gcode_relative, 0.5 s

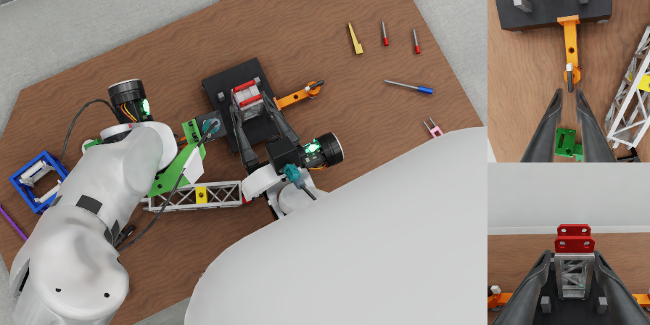R 322 -52 99, 100 -4 0, -4 -100 -1, 39. L 328 52 76, 13 -35 -93, -97 13 -19, 13. Camera 151 45 817, 15 -8 -99, -45 -89 0

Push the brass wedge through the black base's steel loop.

T1 G91 G1 X-21.6 Y-4.2 Z1.5 A0.2 B0.8 C-0.5 S23.1
T2 G91 G1 X0.0 Y0.0 Z0.0 A0.0 B0.0 C0.0 S12.4
